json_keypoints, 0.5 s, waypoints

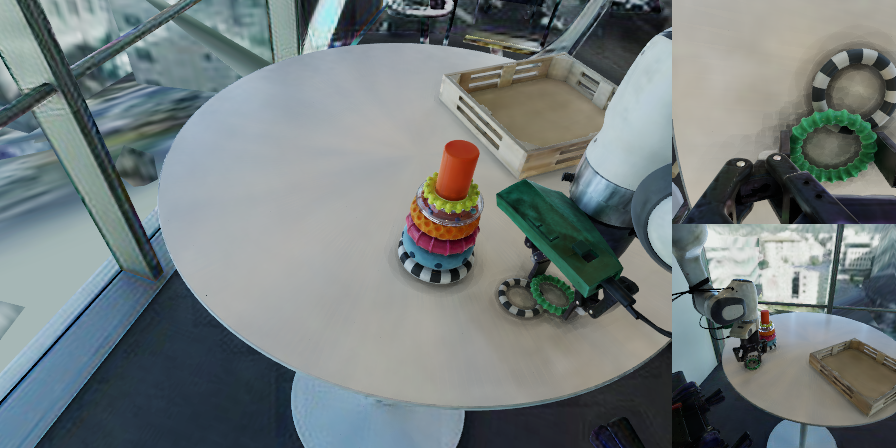R 446 85 12, 1 1 -100, 99 -12 1, 63. Camera 285 501 500, 61 -34 -72, -49 -87 0
{"arm": {"points": [445.1, 83.6, 132.0, 405.1, 89.7, 11.7, 487.3, 79.8, 12.4]}}

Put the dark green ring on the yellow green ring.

{"arm": {"points": [457.4, 81.5, 189.4, 431.7, 90.9, 70.6, 474.5, 85.7, 68.8]}}
